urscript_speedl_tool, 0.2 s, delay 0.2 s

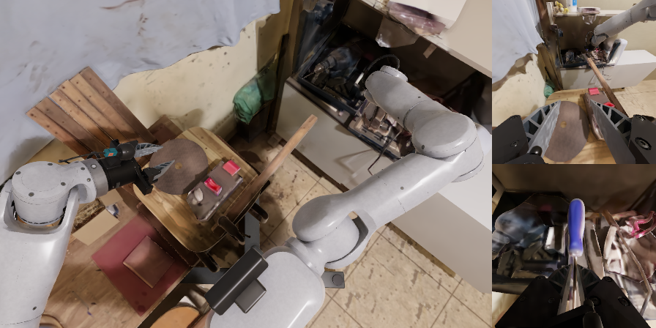R 475 889 585, 34 83 44, 80 0 -60, 6. L -193 622 236, 62 59 52, 65 -1 -76, 46. Camera 1038, 0 94 33, 100 0 0

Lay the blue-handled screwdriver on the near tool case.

speedl(in_tool([-0.056, 0.000, 0.123, 0.00, 0.00, -0.02]), a=5) # right
rq_move(255) # right
speedl(in_tool([0.000, 0.000, 0.000, 0.00, 0.00, 0.00]), a=5) # left
rq_move(107) # left
